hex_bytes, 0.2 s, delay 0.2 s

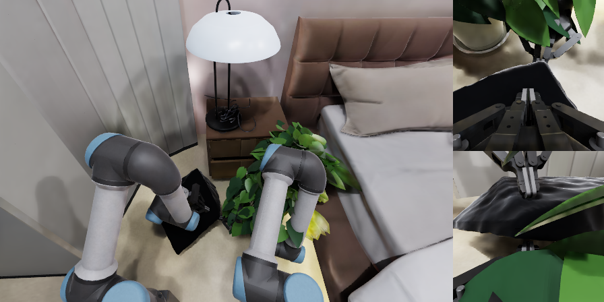R -27 1083 516, -87 41 27, 29 -1 96, 1. L -102 1024 538, 63 77 -1, -4 2 -100, 1. Camera 1187, 0 73 68, 100 0 0

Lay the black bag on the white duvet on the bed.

76E7E97F08177BA7DCFEE84C83A8507FA80E80AFF4
